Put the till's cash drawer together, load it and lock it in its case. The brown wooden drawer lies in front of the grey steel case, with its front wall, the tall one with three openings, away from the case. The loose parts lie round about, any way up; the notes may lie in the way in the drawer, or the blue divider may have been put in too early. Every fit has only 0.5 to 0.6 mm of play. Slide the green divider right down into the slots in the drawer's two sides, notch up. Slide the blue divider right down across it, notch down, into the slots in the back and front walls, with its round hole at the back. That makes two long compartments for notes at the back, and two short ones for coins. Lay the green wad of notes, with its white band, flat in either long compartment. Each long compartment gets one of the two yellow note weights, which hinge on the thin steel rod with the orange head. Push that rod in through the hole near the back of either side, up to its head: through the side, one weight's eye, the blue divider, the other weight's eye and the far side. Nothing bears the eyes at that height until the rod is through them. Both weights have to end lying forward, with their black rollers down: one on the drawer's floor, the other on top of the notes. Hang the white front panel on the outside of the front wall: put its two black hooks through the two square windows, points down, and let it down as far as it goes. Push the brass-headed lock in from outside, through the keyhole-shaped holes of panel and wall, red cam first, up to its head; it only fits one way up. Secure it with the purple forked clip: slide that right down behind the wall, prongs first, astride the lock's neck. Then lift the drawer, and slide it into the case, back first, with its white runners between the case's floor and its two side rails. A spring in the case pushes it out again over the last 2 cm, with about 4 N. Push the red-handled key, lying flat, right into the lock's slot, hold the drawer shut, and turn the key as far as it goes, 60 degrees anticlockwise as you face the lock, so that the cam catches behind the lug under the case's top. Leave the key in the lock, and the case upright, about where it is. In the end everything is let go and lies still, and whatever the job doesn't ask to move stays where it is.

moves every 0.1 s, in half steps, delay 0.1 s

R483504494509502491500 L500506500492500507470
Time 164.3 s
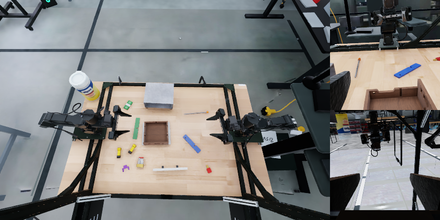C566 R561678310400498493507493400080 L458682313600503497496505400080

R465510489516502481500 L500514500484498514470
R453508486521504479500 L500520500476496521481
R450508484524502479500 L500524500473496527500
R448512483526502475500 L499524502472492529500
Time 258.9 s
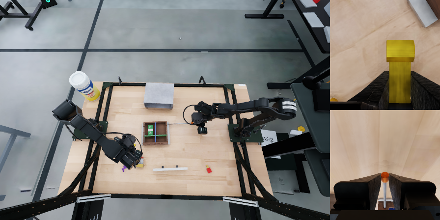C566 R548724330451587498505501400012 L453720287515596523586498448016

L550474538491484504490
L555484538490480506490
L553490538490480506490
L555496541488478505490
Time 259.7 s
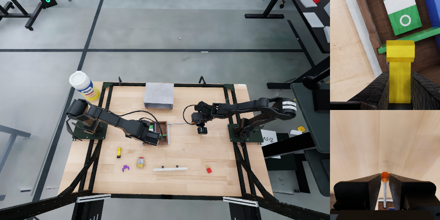C566 R548724330451587498505501400012 L474714302505599511596499473016

L558498540487478503490
L558500540486478502490
L560498541487478500490
L555498538487480500490
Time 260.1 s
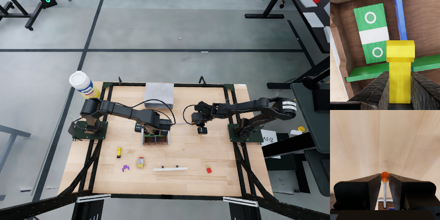C566 R548724330451587498505501400012 L487714311501600501600499490016

L546498530488484501490
L536500522491486500490
L529500519494488499490
L521502515496492500490
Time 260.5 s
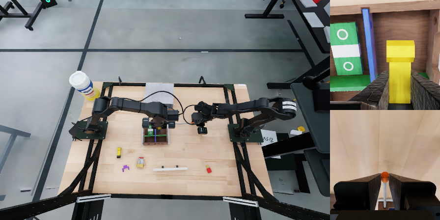C566 R548724330451587498505501400012 L494714316501600496600499500016

L517506511
L512510508
L510510507
L509508504
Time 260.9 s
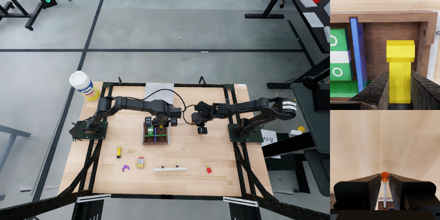C566 R548724330451587498505501400012 L497715318501600495600499503016

L507506504498498499490
L507506504
L507508504
L506508505
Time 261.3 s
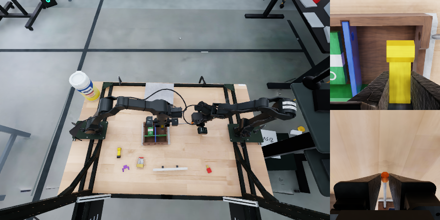C566 R548724330451587498505501400012 L499717319501600494600499503016

L504504504
hold
hold
hold
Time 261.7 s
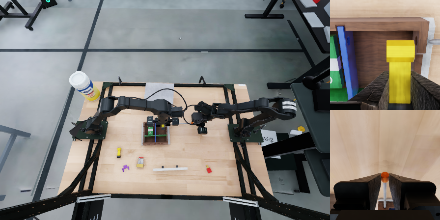C566 R548724330451587498505501400012 L499717320501600494600499504016

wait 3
L500508500510498503490
L502514501522498504490
L502520501533498505490
L501522503536498504490
L501522503538498504490
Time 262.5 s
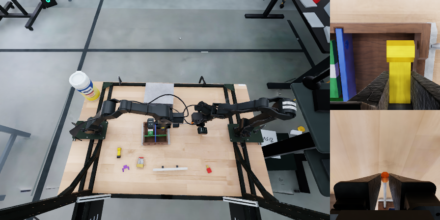C566 R548724330451587498505501400012 L500720320498599510600501504016

L502522501537500503490
L502514501524500501490
L502510501519500498490
L500510504519500498490
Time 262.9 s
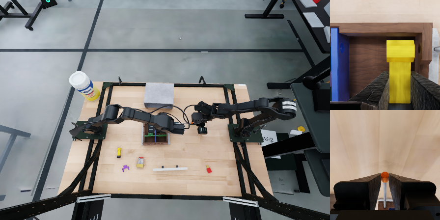C566 R548724330451587498505501400012 L500724320497595531600501504016

L500512500521502499490
L500506500512500499490
L500508500
L502508501503500499490
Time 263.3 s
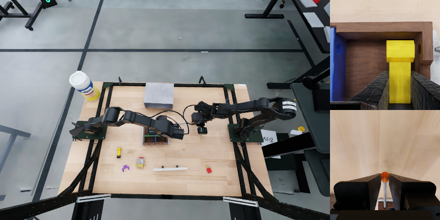C566 R548724330451587498505501400012 L500726320499592540600500504016

L500512500
L500510500504500500490
L499508502
hold
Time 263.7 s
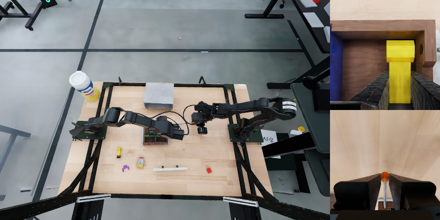C566 R548724330451587498505501400012 L500728320499591542600500504016

hold
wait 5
R502500501501502498490 L502500501
hold
hold
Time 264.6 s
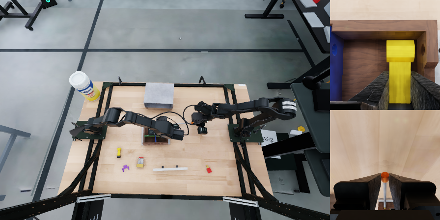C566 R548724330452588499505501400012 L500728320499591542600500504016

hold
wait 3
R496502500
R488502501
R485500499
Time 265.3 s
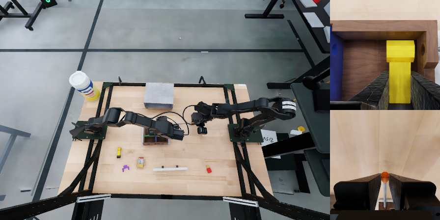C566 R548724330452588499504501400012 L500728321499591542600500504016

R485498499
R483500498
R482500500
R480500499
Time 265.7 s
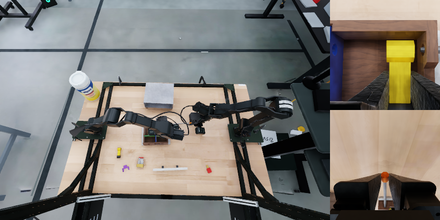C566 R544724330452588499504501400012 L500728321499591542600500504016

R479498498
R480500499
R480500499
R485500499
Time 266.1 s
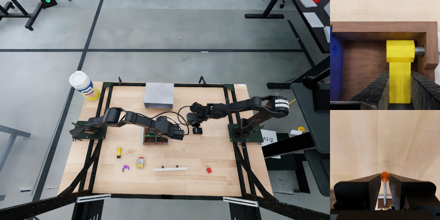C566 R541724329452588499504501400012 L500728321499591542600500504016

R491500500
R493500501
R491500500
R489500499
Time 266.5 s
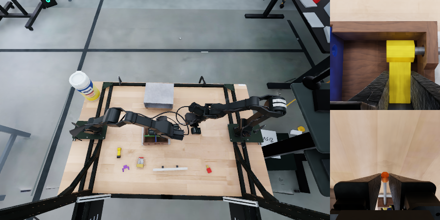C566 R538724329452588499505501400012 L500728321499591542600500504016

R491502500
R489502499
R494500499
hold
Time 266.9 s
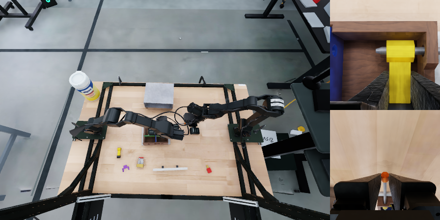C566 R536724329452588499505501400012 L500728321499591542600500504016

hold
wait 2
L496500500500500500514
L491500500500500500509
L491502500500502500507
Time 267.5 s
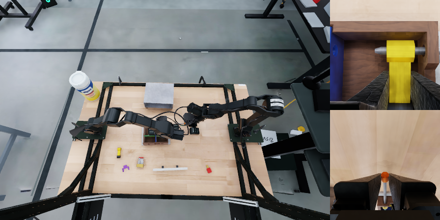C566 R536724329452588499504501400012 L500728321499591542600500504020

L496502500
L497476501
L496454503
L479442487
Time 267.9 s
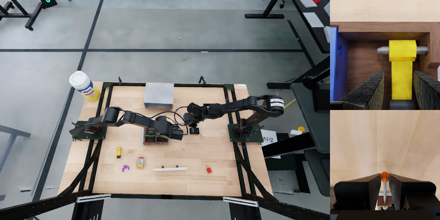C566 R536724329452588499504501400012 L500725321500591542600498503024

L460446473
L445464462502498501518
L440480459502498501518
L438488458502500501511
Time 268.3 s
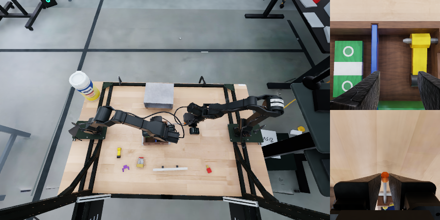C566 R536724329452588499504501400012 L492716315500590543600498503035

L461492476
L462492477
L451490469502498501500
L441486457
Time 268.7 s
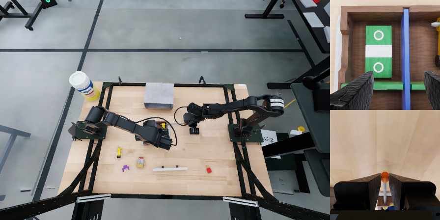C566 R536724329452588499504501400012 L483713309500590544600498503041

L462492474
L463492475502500501500
L452492467
L439490456502500501500
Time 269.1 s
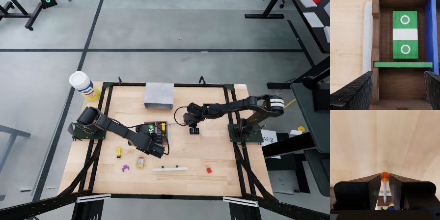C566 R536724329452588499504501400012 L474711302500589545600499503041

L461494476
L462502477
L453508465502498501500
L440512454
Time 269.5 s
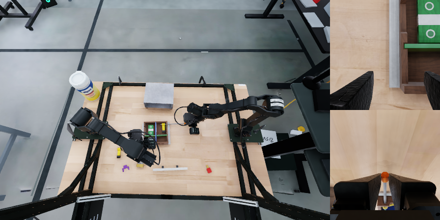C566 R536724329452588499504501400012 L465710295500589546600499503041

L463508475
L465514476502500501500
L455520469
L442526460504500502500
